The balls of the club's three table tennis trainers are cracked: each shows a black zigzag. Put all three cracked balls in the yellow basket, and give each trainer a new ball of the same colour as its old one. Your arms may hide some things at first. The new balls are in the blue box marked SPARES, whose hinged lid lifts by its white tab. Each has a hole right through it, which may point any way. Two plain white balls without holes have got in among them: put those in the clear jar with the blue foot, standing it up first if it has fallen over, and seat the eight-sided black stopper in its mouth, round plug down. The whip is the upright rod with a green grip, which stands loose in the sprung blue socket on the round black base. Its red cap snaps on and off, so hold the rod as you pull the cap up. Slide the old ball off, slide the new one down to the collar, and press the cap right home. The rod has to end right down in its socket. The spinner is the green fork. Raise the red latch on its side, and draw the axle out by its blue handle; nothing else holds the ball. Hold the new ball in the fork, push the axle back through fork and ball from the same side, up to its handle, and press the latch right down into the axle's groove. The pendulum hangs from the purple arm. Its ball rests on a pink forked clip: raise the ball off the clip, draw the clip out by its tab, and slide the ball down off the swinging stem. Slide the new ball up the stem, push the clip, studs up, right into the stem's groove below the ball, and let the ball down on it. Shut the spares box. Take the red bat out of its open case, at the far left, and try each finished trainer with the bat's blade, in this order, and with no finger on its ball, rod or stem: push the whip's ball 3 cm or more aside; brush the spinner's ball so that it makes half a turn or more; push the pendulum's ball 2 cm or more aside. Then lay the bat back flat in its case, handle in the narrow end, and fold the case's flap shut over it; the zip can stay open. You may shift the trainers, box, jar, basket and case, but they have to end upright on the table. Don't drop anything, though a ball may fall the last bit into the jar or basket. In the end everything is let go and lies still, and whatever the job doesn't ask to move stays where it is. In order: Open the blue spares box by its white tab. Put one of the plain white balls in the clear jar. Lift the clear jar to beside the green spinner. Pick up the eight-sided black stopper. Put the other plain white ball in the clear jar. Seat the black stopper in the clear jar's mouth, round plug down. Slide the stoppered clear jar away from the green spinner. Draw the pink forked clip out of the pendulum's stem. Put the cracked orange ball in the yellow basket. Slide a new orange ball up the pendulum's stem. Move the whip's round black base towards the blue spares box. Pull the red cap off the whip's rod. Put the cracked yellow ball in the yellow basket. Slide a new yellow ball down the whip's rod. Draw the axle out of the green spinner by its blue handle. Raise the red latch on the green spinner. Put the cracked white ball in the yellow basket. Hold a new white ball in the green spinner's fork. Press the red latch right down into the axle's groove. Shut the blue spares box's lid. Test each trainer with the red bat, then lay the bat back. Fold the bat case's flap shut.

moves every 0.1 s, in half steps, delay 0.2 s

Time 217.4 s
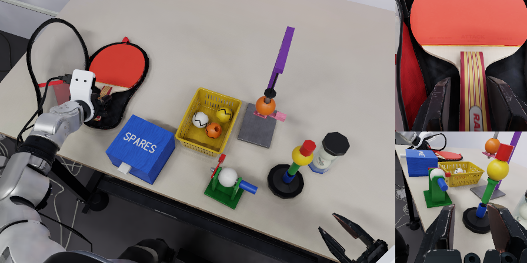C562 R558634283439511578577483562031e555619217 L438666370516561577598499481028e425625292

L508504499501502502472
L507504497498502501472
L507504497
L505504498
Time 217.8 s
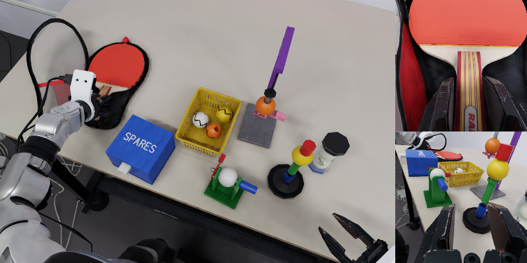C562 R558634283439511578577483562031e555619217 L438666370515561578598500481028e425625292

L504504498
L504504498
L501504497
hold
